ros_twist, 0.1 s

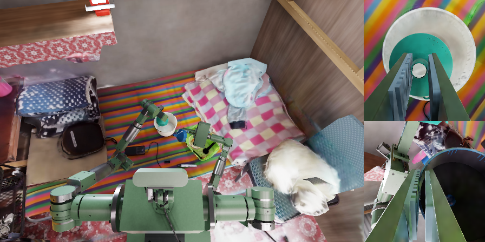R 499 -89 219, 28 96 0, -63 18 -75, 5. L 614 62 196, 30 -24 -92, -62 -79 1, 15. Camera -117 -45 1359, 51 -2 -86, 0 -100 2

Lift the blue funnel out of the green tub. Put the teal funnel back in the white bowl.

right_twist: {linear: {x: 0.000, y: 0.000, z: 0.000}, angular: {x: 0.00, y: 0.00, z: 0.00}}
right_gripper: {position: 0.000}
left_twist: {linear: {x: 0.037, y: -0.055, z: -0.172}, angular: {x: -0.04, y: -0.09, z: -0.02}}
left_gripper: {position: 0.000}
